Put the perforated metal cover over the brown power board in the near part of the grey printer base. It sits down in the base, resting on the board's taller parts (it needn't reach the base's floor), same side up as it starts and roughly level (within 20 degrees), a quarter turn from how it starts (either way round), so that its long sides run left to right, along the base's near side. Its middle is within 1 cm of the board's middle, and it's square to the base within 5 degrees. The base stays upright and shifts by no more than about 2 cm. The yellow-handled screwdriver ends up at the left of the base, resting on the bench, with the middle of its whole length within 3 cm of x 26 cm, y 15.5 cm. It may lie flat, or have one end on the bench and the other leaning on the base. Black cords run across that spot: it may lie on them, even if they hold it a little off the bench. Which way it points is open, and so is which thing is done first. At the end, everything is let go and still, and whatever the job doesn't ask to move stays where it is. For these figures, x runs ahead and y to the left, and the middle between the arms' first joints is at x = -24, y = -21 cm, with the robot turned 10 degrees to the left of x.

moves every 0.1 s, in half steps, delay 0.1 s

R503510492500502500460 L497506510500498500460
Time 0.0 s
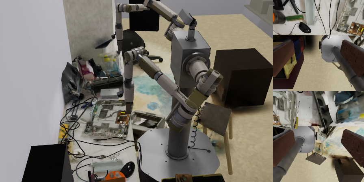C534 R467732729498600500489500599084 L488731543497600502488498599084

R503520486500504500460 L496510516500496498460
R509542469500504500474 L490524539500492496478
R513560455500508500489 L484536559503490494493
R518576442500510500494 L480548576503488492500
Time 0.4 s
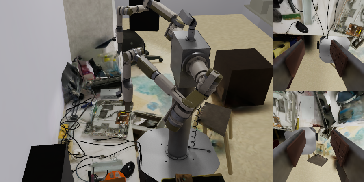C534 R469738724496600500493500600043 L486735550498600503484497599045

R521586434500510502500 L477554588503486490500
R523592432502510502500 L479556592501486490500
R521592432502510500500 L477556590501484490500
R523592432500510500500 L477556590503486490500
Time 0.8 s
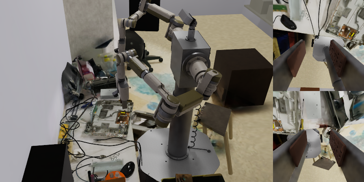C534 R472755710494600500501500600040 L481746568504600506473496596043

R523592432500510500500 L477556592503486490500
R523592430502510500500 L477556592503486490500
R523592430502510500500 L477556592503486490500
R525592432500510500500 L477556592503484492500
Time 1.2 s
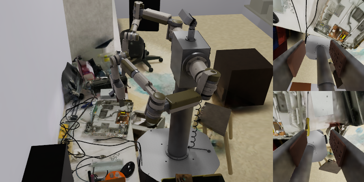C534 R476773695492600501510500600040 L475758588510599509462495592043

R525594432500510500500 L477556592501484492500
R528600443500508500500 L479556590501486490500
R531606453500506500500 L479556592503486490500
R531600473 L477554592503484490500
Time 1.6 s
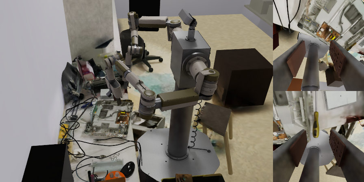C534 R481793682490599501517500599040 L470770608515598513451496587043

R530592485 L477554592503484490500
R521564494 L477556592503486492500
R516542500 L477556592503486492500
R506520501 L480548582503486492500
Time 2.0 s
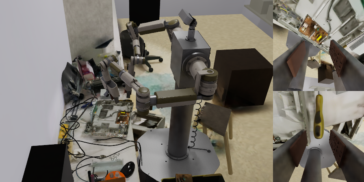C534 R485808679490600501518500598040 L464781627520596518441497581043

R504508502 L483542573501488492500
R500502504 L489528549501492494500
R500502504 L495518532
R500504502 L497508512
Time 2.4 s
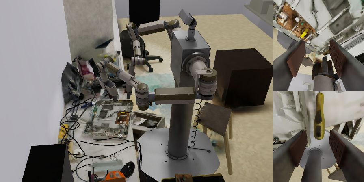C534 R486810679490600501517501598040 L461789641523595521435499576043

hold
L498498496
L498498496
L498498496
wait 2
R495510506500500504500
R491520511497500506500
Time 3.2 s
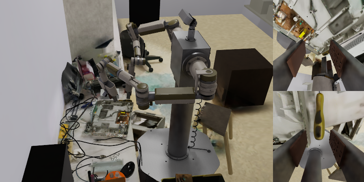C534 R485810679490599501518501598040 L461790642523595521435499576043

R489534513497500506500
R486544515497500508500
R495544506
R500542500
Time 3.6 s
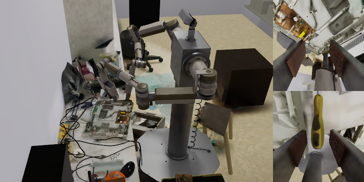C534 R483817681485599499517504598040 L461790642523595521435499576043

R502532496
R504524498
R502514500500498500461
R500506500500500500461
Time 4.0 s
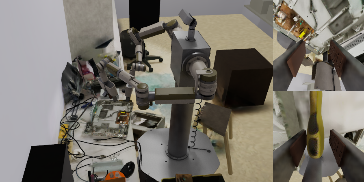C534 R483823681485599499518504598034 L461790642523595521435499576043

R500500500500500500472
R500500500500500500472
R500502500500500500472
hold
R500490500
R498480500
R494454499
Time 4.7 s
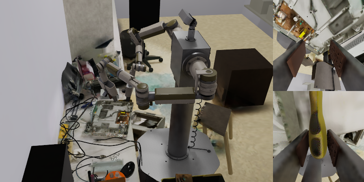C534 R483823681485599499517504598029 L461790642523595521435499576043

R492432499
R484420478500480500490
R478418458500462500490
R472444437500450502490
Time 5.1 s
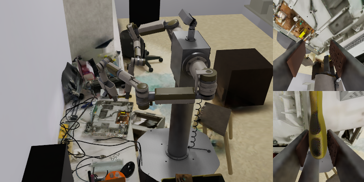C534 R482809678486599498507503600029 L461790642523595521435499576043

R473472427500440502490
R478488423500436502490
R478492423498436502490
R481494432500446500490
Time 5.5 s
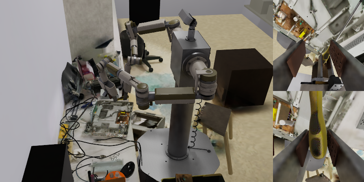C534 R476804663488599492462503592029 L461790642523595521435499576043

R484494440500454500490
R490496457500466500490
R492498475500480500490
R497498488500492500490
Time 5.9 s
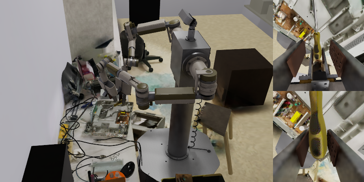C534 R473803652491599488436503577029 L461790642523595521435499576043

hold
hold
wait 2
L502508498500498500500
L504514496
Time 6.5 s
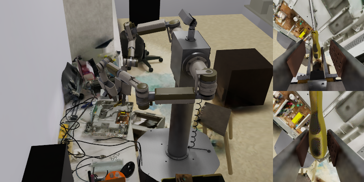C534 R473803651491599488434503575029 L461790642523595521435499576043

L508530497500496500500
L513542495500494500500
L514544497
L512542503
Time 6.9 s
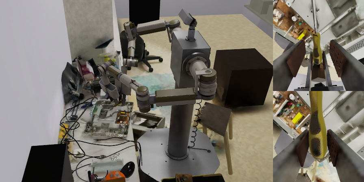C534 R473803651491599488434503575029 L463796642522595521433499574043

L510532505
L506520505
L504510502500498498460
L502504500500498498460
